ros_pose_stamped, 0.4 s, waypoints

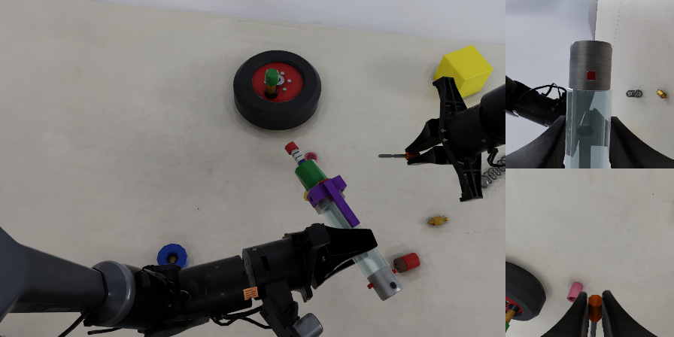R 402 -243 109, 12 45 -88, -93 -26 -25, 10. L 226 -153 175, 42 -90 -11, 0 12 -99, 30. Camera 10 -61 722, 48 7 -87, 14 -99 0
right_pose: {position: {x: 0.4022, y: -0.2430, z: 0.1092}, orientation: {x: -0.788, y: 0.567, z: 0.089, w: 0.225}}
right_gripper: {position: 0.0104}
left_pose: {position: {x: 0.2261, y: -0.1525, z: 0.1748}, orientation: {x: -0.143, y: 0.731, z: -0.649, w: 0.158}}
left_gripper: {position: 0.0299}

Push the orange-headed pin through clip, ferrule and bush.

right_pose: {position: {x: 0.3615, y: -0.2037, z: 0.1617}, orientation: {x: -0.835, y: 0.394, z: 0.024, w: 0.384}}
right_gripper: {position: 0.0000}
left_pose: {position: {x: 0.2254, y: -0.1526, z: 0.1763}, orientation: {x: -0.144, y: 0.728, z: -0.651, w: 0.158}}
left_gripper: {position: 0.0000}
